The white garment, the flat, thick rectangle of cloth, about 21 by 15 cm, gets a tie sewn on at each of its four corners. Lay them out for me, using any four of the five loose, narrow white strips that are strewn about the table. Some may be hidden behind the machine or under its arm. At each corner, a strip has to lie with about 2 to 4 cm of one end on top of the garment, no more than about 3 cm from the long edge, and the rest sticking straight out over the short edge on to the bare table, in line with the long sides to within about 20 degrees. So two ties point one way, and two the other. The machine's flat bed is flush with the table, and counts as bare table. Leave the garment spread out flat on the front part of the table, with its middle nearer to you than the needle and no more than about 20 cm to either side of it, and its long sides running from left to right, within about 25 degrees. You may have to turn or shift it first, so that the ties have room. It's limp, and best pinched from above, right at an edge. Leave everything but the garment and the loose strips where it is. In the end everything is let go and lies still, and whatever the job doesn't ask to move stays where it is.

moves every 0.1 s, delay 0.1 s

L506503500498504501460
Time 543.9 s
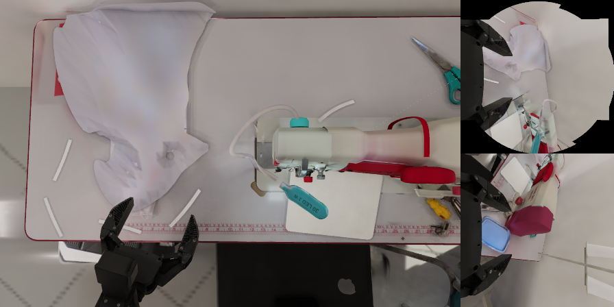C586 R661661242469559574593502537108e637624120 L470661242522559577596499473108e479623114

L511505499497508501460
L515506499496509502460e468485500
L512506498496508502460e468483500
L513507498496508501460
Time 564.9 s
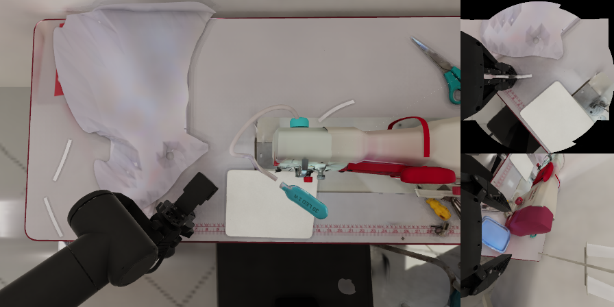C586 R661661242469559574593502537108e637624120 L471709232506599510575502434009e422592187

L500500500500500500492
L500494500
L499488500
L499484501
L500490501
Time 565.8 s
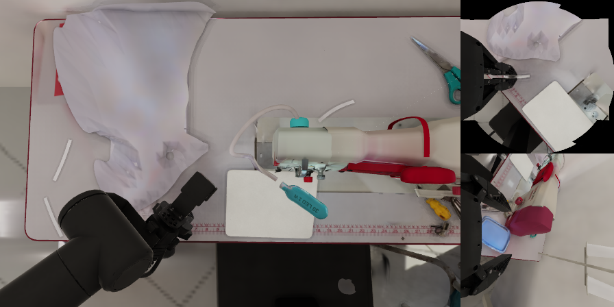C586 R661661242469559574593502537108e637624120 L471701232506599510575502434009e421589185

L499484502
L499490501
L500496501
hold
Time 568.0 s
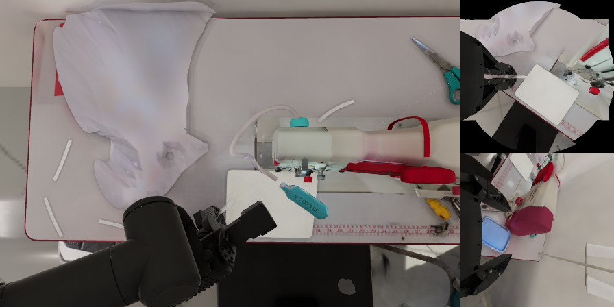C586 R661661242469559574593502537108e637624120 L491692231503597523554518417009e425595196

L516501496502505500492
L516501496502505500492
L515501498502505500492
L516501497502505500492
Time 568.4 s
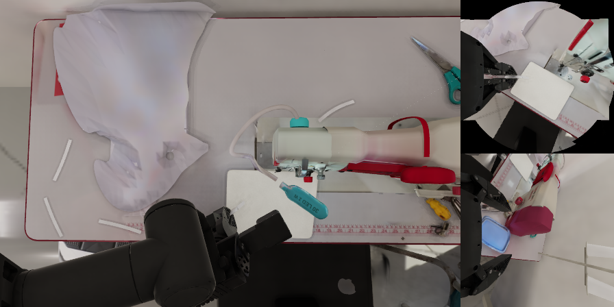C586 R661661242469559574593502537108e637624120 L497692231504596527548521415009e427599201

L515501497502505501492
L516501496501506501492
L515501497502505500492
L514502498502505500492e508513508
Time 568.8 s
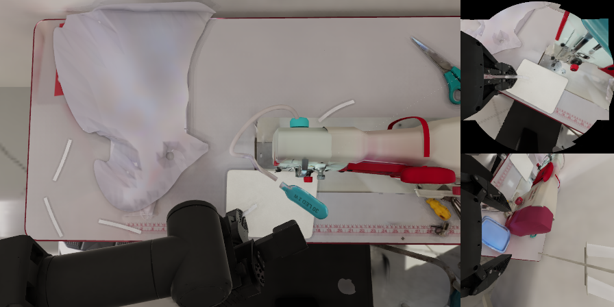C586 R661661242469559574593502537108e637624120 L503692230505595530541525412009e430603205

L515502497502505501492
L516501499502505501492
L516501498502505500492
L515501498502504501492
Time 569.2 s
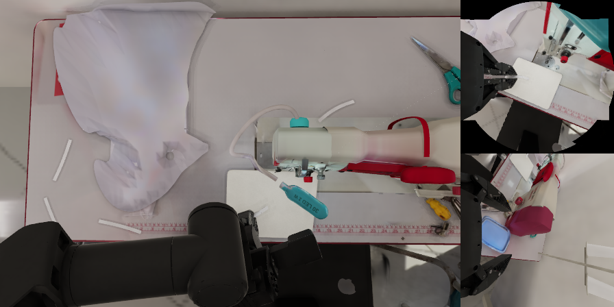C586 R661661242469559574593502537108e637624120 L509693230507594533535529411009e434607210

L514501498501504501492
L514502498501505501492
L514501500503505501492
L515501499502505501492
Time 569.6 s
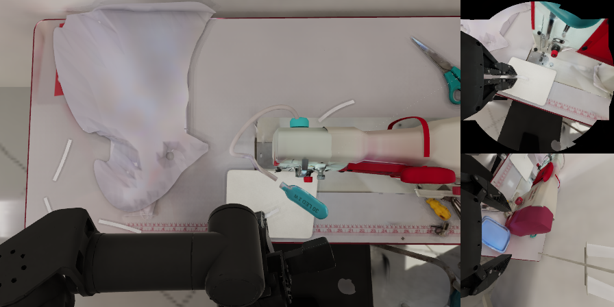C586 R661661242469559574593502537108e637624120 L514692230508593536529532410009e439611214

L515502498502505501492e514502518
L514501499502504501492e514499519
L513500501502504502492
L514501502503504502492
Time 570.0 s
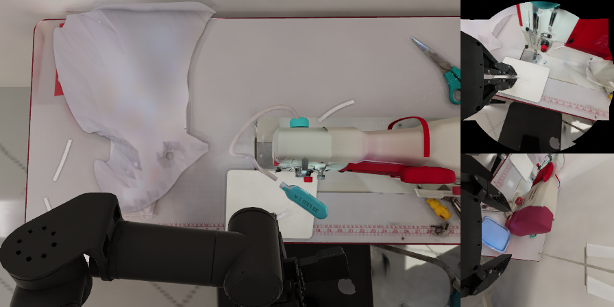C586 R661661242469559574593502537108e637624120 L520693229509592538523536409009e445613221

L515501501503504501492
L514501499502504501492e517497519
L514501500502504501492e518494521
L512500503503504502492
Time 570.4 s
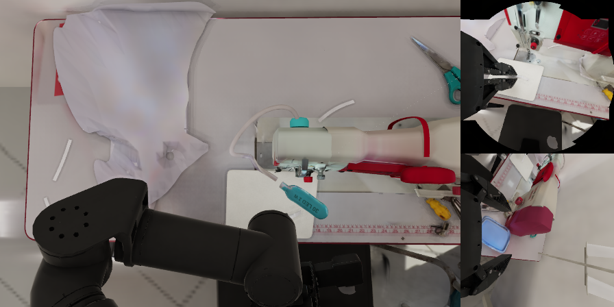C586 R661661242469559574593502537108e637624120 L526693229510590542517540410009e452614227

L513500503502504503492
L514501503502503502492
L515501504503503502492e524490521
L513501502502503502492e525486522
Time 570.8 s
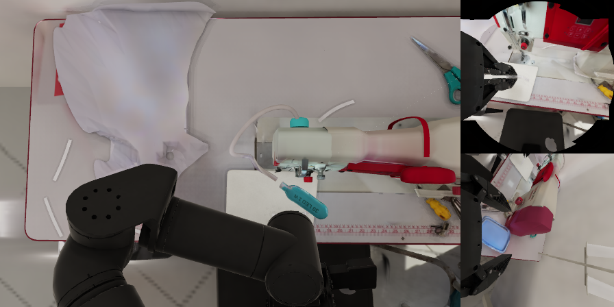C586 R661661242469559574593502537108e637624120 L532693230509589544512543411009e461613233

L512500505503504503492
L512500506503503503492
L513501506503503502492e526488516
L513500506503503502492e526484517
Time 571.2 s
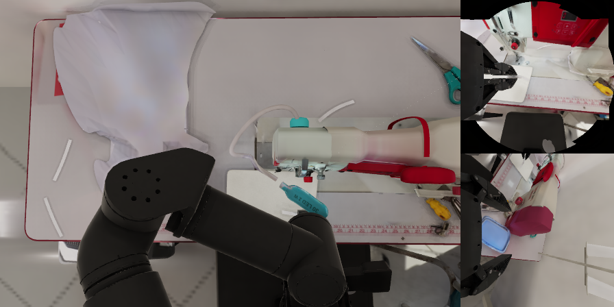C586 R661661242469559574593502537108e637624120 L538693232509588547506547412009e471610239

L511500507503503503492
L511500508502502503492
L511501509502502502492
L512500510502502502492e527481512
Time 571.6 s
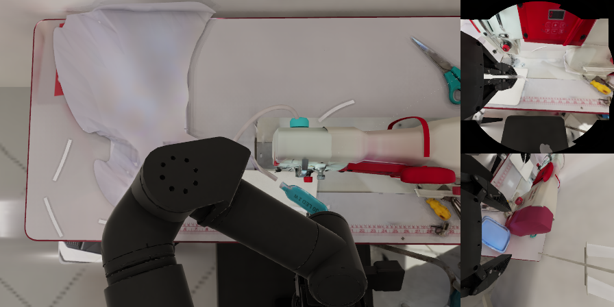C586 R661661242469559574593502537108e637624120 L543693234508586550502550413009e480606244

L512500509502502503492e530478513
L511499512503502503492
L509502510502501503492
L509502511501501503492
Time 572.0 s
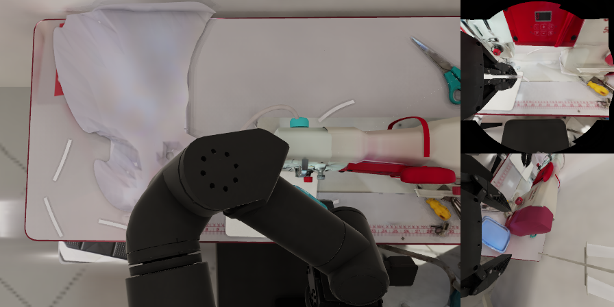C586 R661661242469559574593502537108e637624120 L547693237506585552498552415009e490600247

L510502512501501503492e519489504
L510501512502501502492e519489504
L509501512502501502492
L506505511501500503492
